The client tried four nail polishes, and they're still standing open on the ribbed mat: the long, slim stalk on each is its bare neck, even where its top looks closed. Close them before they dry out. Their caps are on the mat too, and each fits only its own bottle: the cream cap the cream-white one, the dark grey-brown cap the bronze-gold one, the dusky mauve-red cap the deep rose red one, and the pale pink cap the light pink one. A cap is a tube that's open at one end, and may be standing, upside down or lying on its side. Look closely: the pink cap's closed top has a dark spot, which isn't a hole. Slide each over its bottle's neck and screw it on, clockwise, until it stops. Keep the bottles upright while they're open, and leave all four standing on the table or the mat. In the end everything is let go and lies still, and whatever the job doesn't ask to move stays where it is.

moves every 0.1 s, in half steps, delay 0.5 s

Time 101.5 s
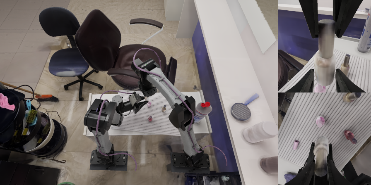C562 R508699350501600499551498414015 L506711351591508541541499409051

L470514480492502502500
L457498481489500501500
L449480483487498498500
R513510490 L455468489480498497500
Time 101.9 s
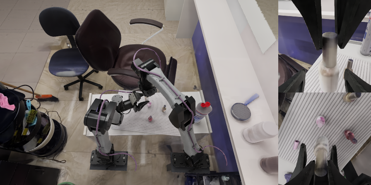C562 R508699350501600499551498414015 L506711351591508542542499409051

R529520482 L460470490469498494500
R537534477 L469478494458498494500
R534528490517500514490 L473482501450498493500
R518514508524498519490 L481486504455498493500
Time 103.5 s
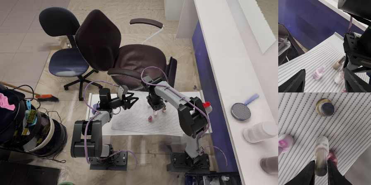C562 R521724338505600491550490414015 L490704351586524545551459425051

R488500527515498510490 L502496499
R488500527514498508490
R488502527514498508490
R488504527514498508490
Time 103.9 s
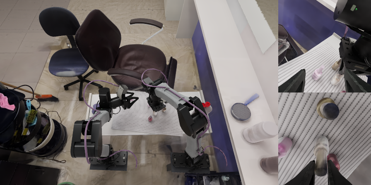C562 R521727338504600493550492414015 L489703351587523544550458424051

R488504527514498508490
R488504527514498508490
R488504527514498508532
R487504526514498508531
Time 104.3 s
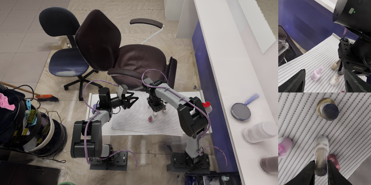C562 R521727338503600493550492414015 L490702350587523544549458424051

R488502527513498507525
R490494524510498506500
R492492518507498505500
R495492512506498503500
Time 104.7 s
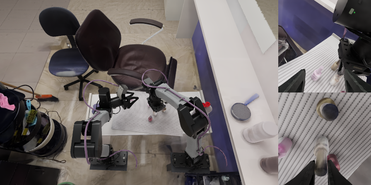C562 R521727338503600494550493414021 L490702350587523544549458424051

R495492507
R497492504
R498492501
R498492501
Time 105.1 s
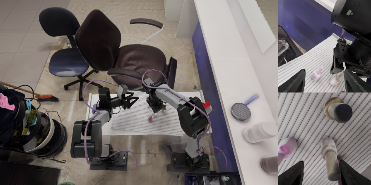C562 R520729340501600497550497414045 L490702350587523544549458424051

R498492501
R498492501
R498492501
R501494502
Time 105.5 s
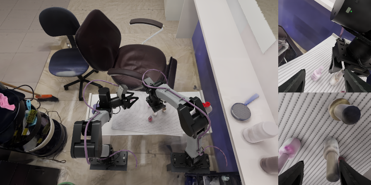C562 R519729341500600499551499414045 L490702350587523544549458424051

hold
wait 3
R505488493 L493502495491498500500
R508476489 L484506488484496500500
R495466496497504504500 L473512476470494496500
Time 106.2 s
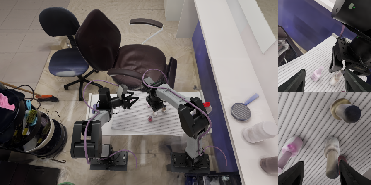C562 R519728342499600500551500414045 L490702351587522544549458424051

R483462507497506506500 L463520466458494494500
R459474525493512513500 L460528458448496493500
R442490532487516519500 L464528452445498492500
R433516536481520520493 L482526455457502492500
R428538536477522520493 L496522461471504493500
R440540527476520518495 L506518469483506494500
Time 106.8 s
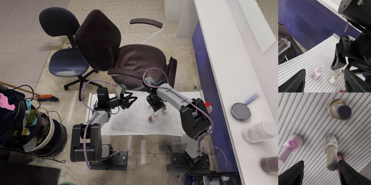C562 R519722343498600501551502414045 L486702349585525546552452429051

R437540531478522522500 L506510478490506494500
R435538535479522523500 L505508481493506495500
R437538535478522522500 L505506484494506497500
R438544533478520522500 L504506486496504497500
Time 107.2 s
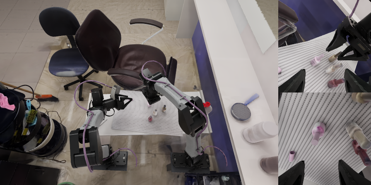C562 R509718351488599502545507411039 L481704346584532544554439442051

R445548524477518520500 L502504492
R451548519478518517500 L500502496
R458546515478516514500 L499504498
R467548507481512511500 L499504498
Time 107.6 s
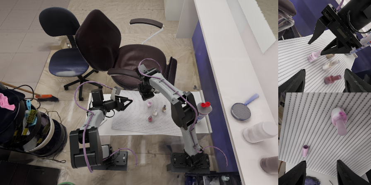C562 R499721359478597499536507407039 L481704344585533541552436443051

R476550498483508507500 L501504497
R482552492485506506500 L499504498
R481550495487506505500
R481552495489504504500
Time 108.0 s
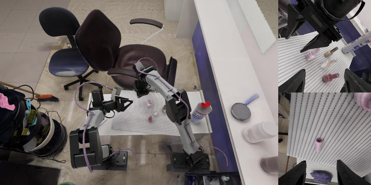C562 R491724364469595496529505405039 L481704343586532540551436443051

R483556494489504504500
R484558495489504504500
R483554494489504504500
R488552491488502502500
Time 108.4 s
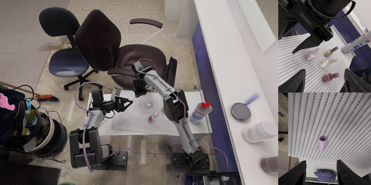C562 R489726365466594495526504404039 L481705343586532540551436443051

R490550487487502501500
R490546487487502501500
R490542487489502501500
R490542487489502501500
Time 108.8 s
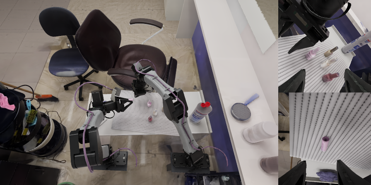C562 R488727366465593495525505403039 L481705343586532540551436443051

R493536488489500501500
R494524490493500499500
R497512495
hold
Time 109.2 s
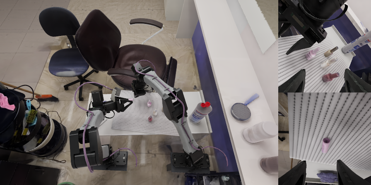C562 R487729366465593494524503403039 L481705343586532540551436443051

R500496500
R501496502
R503496501
R503496501
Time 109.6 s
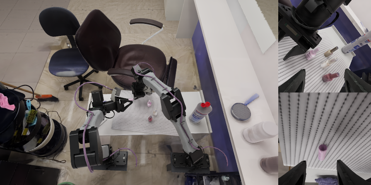C562 R487734365465593490524499403039 L481705343586532540551436443051

R503496501
R503496501
R500496500
R503496501
R503496501
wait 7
R490510499501494502500
R482520496501490502500
R482522496501490502500
R479532496501492502500
R478538498500494500500
R481544499
R483548498
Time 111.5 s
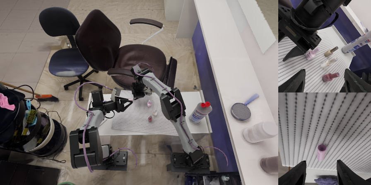C562 R486734364465593490525499403039 L481705343586532540551436443051

R484544500
R486542499
R486544499
R489546497
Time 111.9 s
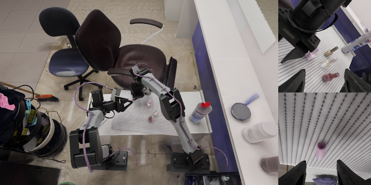C562 R485735364465593490527500404039 L481705343586532540551436443051

R491542496
R494536497
R494532497
R494532497
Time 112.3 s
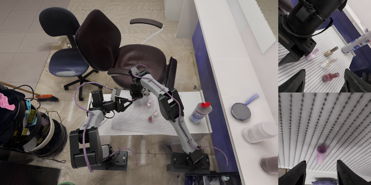C562 R483738364464593490528501404039 L481705343586532540551436443051

R494532497
R495528496
R497516499
hold
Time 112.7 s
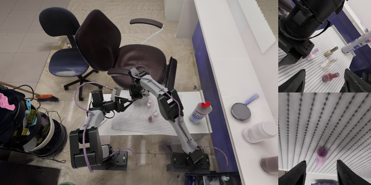C562 R482739364464593490528501404039 L481705343586532540551436443051

R499496503
R499496503
R499496503
hold
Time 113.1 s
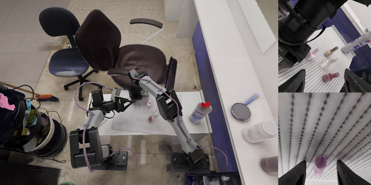C562 R482743363465593488529499404039 L481705343586532540551436443051

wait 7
R501498502501500502461
R501498502501500502461
R502500499500500500483
R502500499500500500486
R502500499500500500486
R502500499500500500486
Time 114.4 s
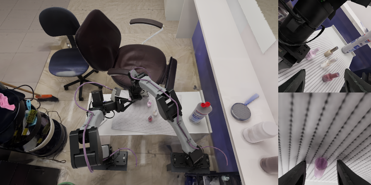C562 R482743363465593489529499404017 L481705343586532540551436443051

R502486499 L503504505492498498500
R502472499 L506506510484498495500
R514448497499498507490 L511510519473494492500
R525424495500496516490 L514508529465492490500
